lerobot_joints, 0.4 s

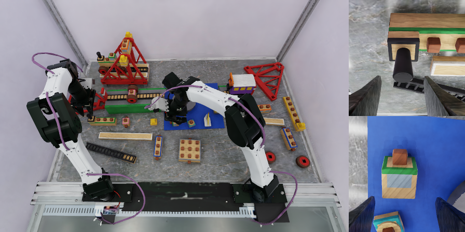R joints 42 127 104 -54 -16 -52, 329 20 52, -3 36 -93, 99 10 1, 57. L joints 20 116 98 -71 0 20, 337 437 91, 1 1 -100, -1 -100 -1, 39. Camera -110 4 850, 49 3 -87, 1 -100 -3
{"right_j1.pos": 41.7, "right_j2.pos": 127.4, "right_j3.pos": 104.4, "right_j4.pos": -54.2, "right_j5.pos": -16.1, "right_j6.pos": -52.0, "right_grip.pos": 66, "left_j1.pos": 19.7, "left_j2.pos": 116.5, "left_j3.pos": 98.3, "left_j4.pos": -70.8, "left_j5.pos": 0.3, "left_j6.pos": 20.0, "left_grip.pos": 45}

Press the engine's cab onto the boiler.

{"right_j1.pos": 42.7, "right_j2.pos": 129.1, "right_j3.pos": 101.5, "right_j4.pos": -49.9, "right_j5.pos": -15.4, "right_j6.pos": -50.1, "right_grip.pos": 65, "left_j1.pos": 19.7, "left_j2.pos": 116.5, "left_j3.pos": 98.3, "left_j4.pos": -70.8, "left_j5.pos": 0.3, "left_j6.pos": 20.0, "left_grip.pos": 44}
